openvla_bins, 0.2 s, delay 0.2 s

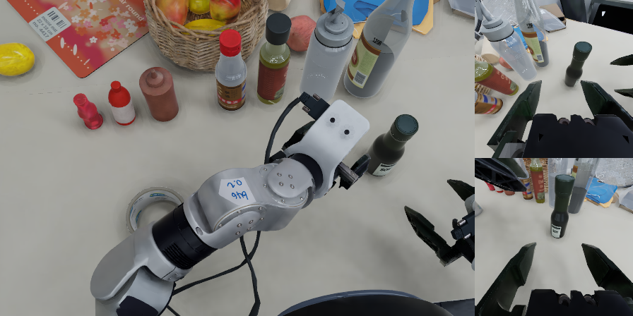R 260 56 610, -45 -56 70, 87 -46 19, 69. L 142 -22 591, 60 -37 71, 70 67 -24, 59. Camera 668, 0 -38 -93

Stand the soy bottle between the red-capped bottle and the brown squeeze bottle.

128 128 128 128 128 128 218 134 130 127 127 130 133 185
